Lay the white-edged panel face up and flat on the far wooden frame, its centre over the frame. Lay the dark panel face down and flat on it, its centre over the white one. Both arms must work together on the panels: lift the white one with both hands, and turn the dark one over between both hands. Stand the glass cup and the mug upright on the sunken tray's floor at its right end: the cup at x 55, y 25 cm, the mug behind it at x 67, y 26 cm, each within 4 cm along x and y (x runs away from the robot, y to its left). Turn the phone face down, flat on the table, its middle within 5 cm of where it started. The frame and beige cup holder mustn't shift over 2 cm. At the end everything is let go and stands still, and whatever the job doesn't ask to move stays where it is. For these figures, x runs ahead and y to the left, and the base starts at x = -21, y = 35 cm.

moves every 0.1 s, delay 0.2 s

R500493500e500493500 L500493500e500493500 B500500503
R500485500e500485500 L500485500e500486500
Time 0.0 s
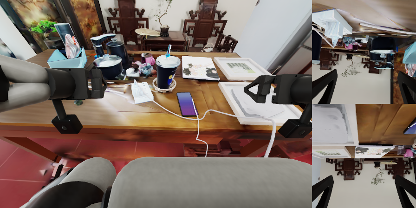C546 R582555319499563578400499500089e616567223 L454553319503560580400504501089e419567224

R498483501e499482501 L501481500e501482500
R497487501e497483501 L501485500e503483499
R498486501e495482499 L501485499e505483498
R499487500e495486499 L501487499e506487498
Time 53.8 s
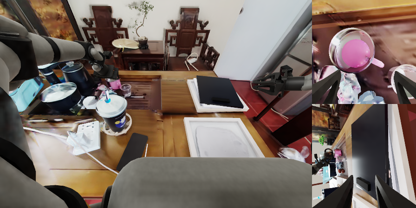C546 R620576363431545556549587490031e622524269 L436591398507583555599501486078e442515295

hold
hold
L503501508501500500486
L507503515503500499486
L512506519503501499477
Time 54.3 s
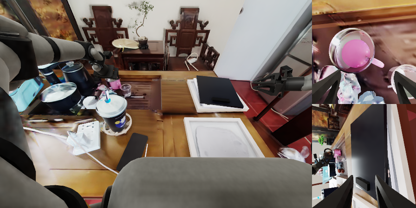C546 R621577363431546556549587489031e622524269 L436591399507583556599501486074e442515296

L512512516501501499485
L509516515501500499485
L508518514501500500493
L506525511
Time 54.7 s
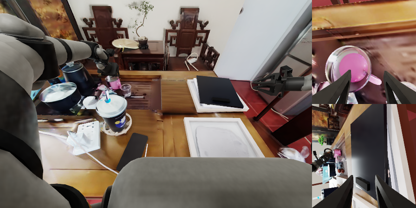C546 R621577363431546556549587489031e622524269 L439591407508580560599501486046e447519300

L507529509
L506523505
L505516502
L502507501499500499460
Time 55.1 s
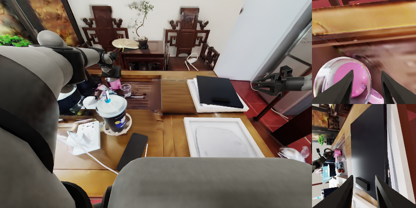C546 R621577363431546556549587489031e622524269 L441598412507579561599501486040e454525306

L500503500500500500460
L501502499500500500475
L500503498499500500493
L498503498499500500493
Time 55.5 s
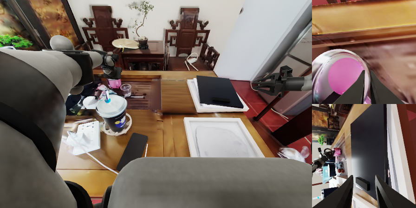C546 R621577363431546556549587489031e622524269 L442600413508579561599501485007e457527307

L497502497499499500493
L500492498
L502482499
L500471498
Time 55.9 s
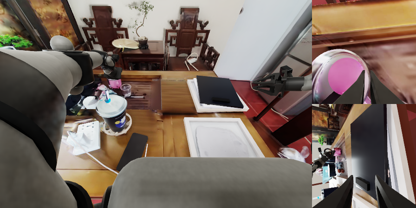C546 R621577363431546556549587489031e622524269 L442601413509579561599500485007e456526307

L499457500
L499451501
L499452500
L498471500
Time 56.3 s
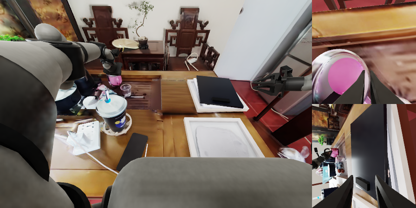C546 R621577363431546556549587489031e622524269 L444591412510580559599499485007e454521305

L497487500
L497497499
L497499499
L496500499
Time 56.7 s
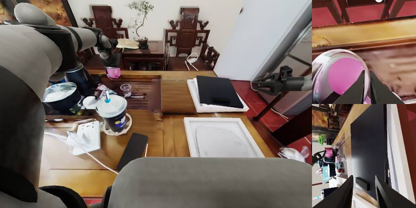C546 R621577363431546556549587489031e622524269 L445580412510579561599500485007e454515303

L496500499
L497499499
L497499499
L498498500
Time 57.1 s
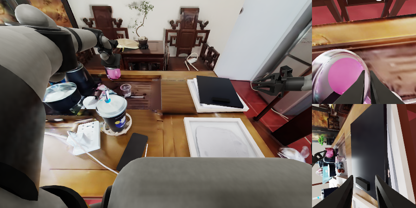C546 R621577363431546556549587489031e622524269 L445581412509579560599500485007e454516303

hold
hold
hold
hold
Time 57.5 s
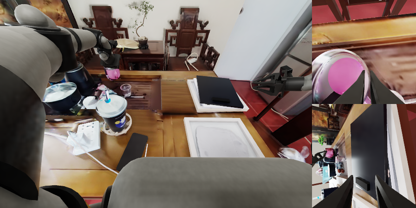C546 R621577363431546556549587489031e622524269 L444581412509580560599500486007e454516303

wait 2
L524499498500504500493
L548499496500508500493
L562499495501510500493
L561497496501509500493
L557497495501509500493
L556498495501509500493
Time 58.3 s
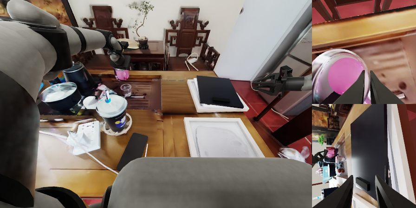C546 R621577363431546556549587489031e622524269 L462582409515580558597500476007e453514302

L560499495501509500493
L563499495500509500493
L558503496500509500493
L552507496501508500493
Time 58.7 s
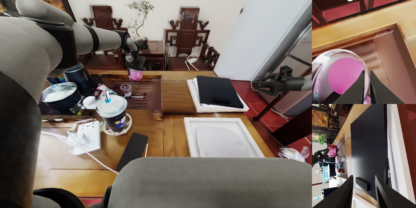C546 R621577363431546556549587489031e622524269 L484582407521580556594500465007e457513303

L537519496500505500493
L527529497500503499493
L514541498
L507546499
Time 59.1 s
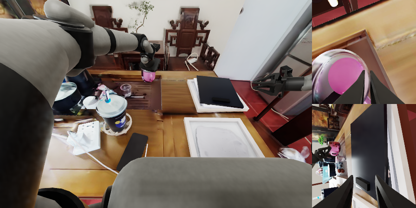C546 R621577363431546556549587489031e622524269 L502585406527579555590500456007e463515306

L503533500
L503520499
L503508500
L501506500
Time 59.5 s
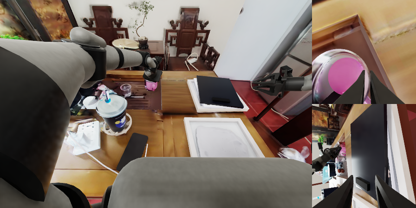C546 R621577363431546556549587489031e622524269 L504600405527580554590499456007e465523309

L501504500501500501529
L501503500500500501529
L502503499500501500522
L502503499500501500505
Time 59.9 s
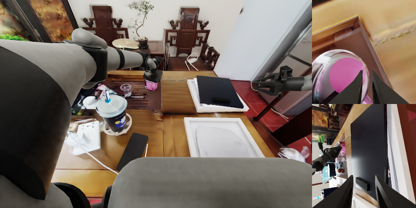C546 R621577363431546556549587489031e622524269 L505600406527579555590500456022e466524309

L501504498
L502504498
L501503499
L498484495
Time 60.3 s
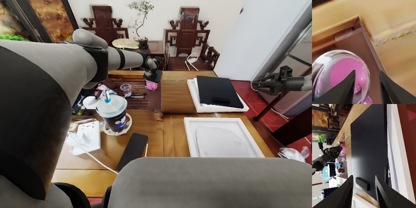C546 R621577363431546556549587489031e622524269 L504601406526579555590501456035e465524309

L497467491
L479464489499500501509
L461468489499498502509
L444485483497499502520e473474479
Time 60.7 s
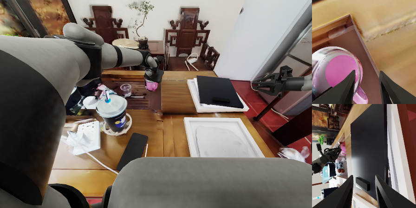C546 R621577363431546556549587489031e622524269 L506596402528580553589499453037e462520307

L438494479496500502516e472477478
L435494480496500502522
L438492480496500502516
L438491481496500502522
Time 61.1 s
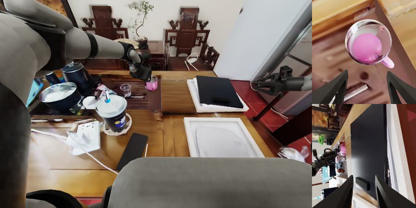C546 R621577363431546556549587489031e622524269 L485592395526583549589500453060e452511299

L438495479496500502516
L454507485497500502512
L470517491499500501505
L491512498
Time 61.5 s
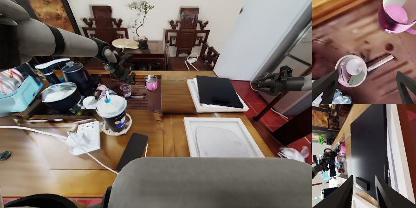C546 R620577363431546556549587489031e622524269 L460591387523587544588500453086e443507292

L497507497
hold
L500498500
hold
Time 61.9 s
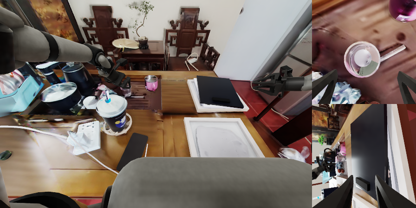C546 R621577363431546556549587489031e622524269 L456595385523587543588500453088e441508291

L500498501
L500498500
hold
L500498501
L499498501
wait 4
L497500504
L494502508
L498511510
L509520510
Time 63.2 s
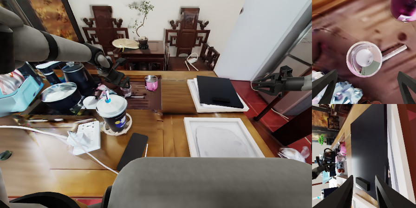C546 R621577363431546556549587489031e622524269 L454595386523587544588501453088e442509291

L514525509
L511523509
L507516507
L507510504
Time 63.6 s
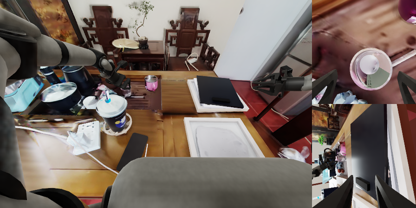C546 R621577363431546556549587489031e622524269 L454601390522587544588501453088e444513295

L506504502499500499466
L504501502500500499466
L503500501500500500480
L502502499499500500491
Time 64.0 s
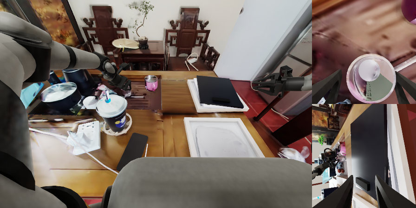C546 R621577363431546556549587489031e622524269 L456604392523587544588501453070e445516297

L502501500500500500491
L502501500500500500491
L502492498
L502482497
L501476496
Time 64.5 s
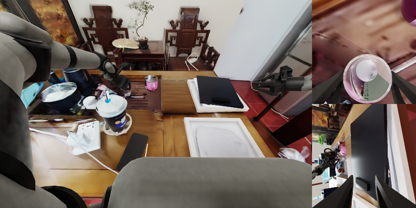C546 R621577363431546556549587489031e622524269 L456604392523587543588501453065e445516297

L497470498
L496481498
L498492498
L500498498
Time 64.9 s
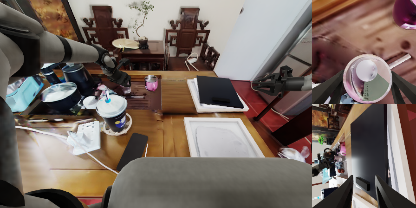C546 R621577363431546556549587489031e622524269 L457597391523587544588501452065e445512295

hold
L499500498
hold
hold
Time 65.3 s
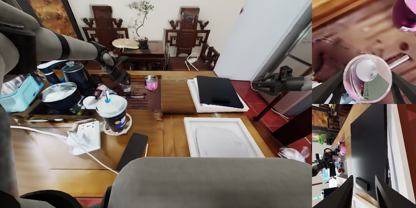C546 R621577363431546556549587489031e622524269 L457595392523587544588501452065e445511295

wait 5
L516499494500502500490
L533500487500503500490
L541499486500504500490
L541495489501504500490
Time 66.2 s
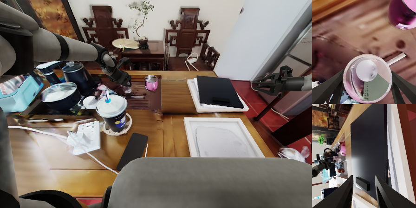C546 R621577363431546556549587489031e622524269 L461597388524587542587499451065e444510294

L538496488502504501490
L541498486501505501490
L542498487501505501490
L542496489502504500490
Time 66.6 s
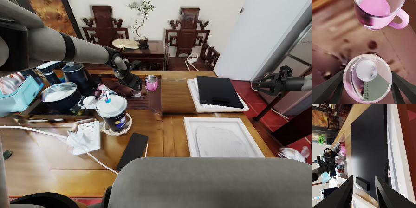C546 R621577363431546556549587489031e622524269 L477597382526588540585499447065e445508293

L539500490502504500490
L534504492501504501490
L524513498
L517521502
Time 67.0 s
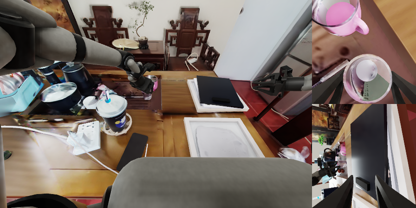C546 R621577363431546556549587489031e622524269 L492598376529588539581499442065e447508295

L508518503
L502510502
L499503503
L499500504
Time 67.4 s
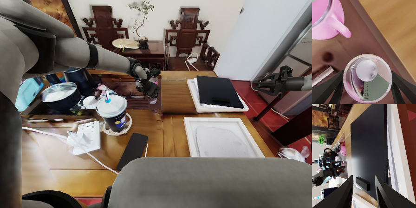C546 R621577363431546556549587489031e622524269 L498604375530588538580498441065e450511298

L500499504502500501518
L500499504502500501518
L500499504502500501513
L500499503
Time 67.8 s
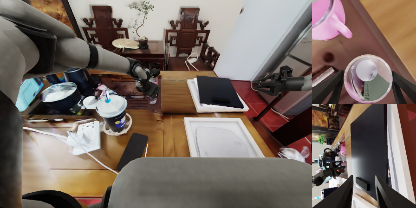C546 R621577363431546556549587489031e622524269 L498604376529588538581499441074e450512298

hold
hold
hold
L497483496
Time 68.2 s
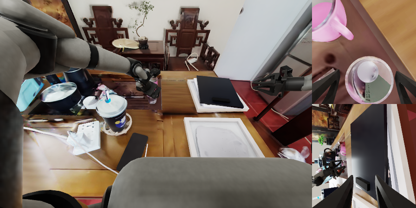C546 R621577363431546556549587489031e622524269 L498604376529587539581500441081e450511298

L494467491
L490450485e493462474
L487441484e492458467
L488437480
L489436479
